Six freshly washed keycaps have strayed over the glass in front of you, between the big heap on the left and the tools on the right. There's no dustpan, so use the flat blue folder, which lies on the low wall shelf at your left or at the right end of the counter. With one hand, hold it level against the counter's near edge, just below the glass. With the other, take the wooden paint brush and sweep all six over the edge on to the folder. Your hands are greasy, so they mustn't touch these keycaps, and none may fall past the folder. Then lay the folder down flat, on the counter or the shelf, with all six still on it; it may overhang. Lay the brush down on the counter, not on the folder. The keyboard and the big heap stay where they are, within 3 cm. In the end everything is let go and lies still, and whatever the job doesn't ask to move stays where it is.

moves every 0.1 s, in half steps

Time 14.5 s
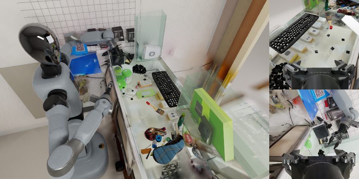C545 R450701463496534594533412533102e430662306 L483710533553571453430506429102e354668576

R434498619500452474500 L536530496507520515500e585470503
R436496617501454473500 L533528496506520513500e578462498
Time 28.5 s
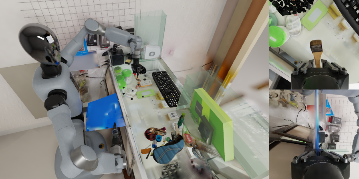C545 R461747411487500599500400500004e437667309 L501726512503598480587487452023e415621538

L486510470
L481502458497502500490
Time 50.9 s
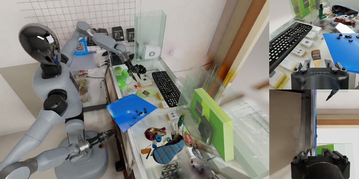C545 R465745393586500551500400500030e363681302 L508722499553564444426502433044e387639566

hold
hold
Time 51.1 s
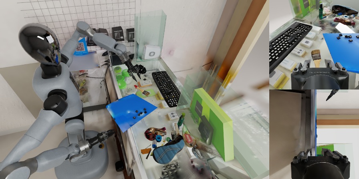C545 R465745393586500551500400500030e363681301 L508722499553564444426502433044e387639566

hold
hold
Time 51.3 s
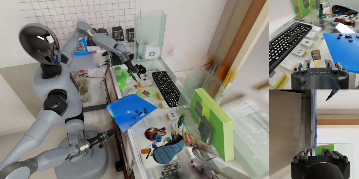C545 R465745393586500551500400500030e363681301 L508722499553564444426502433044e387639566

done
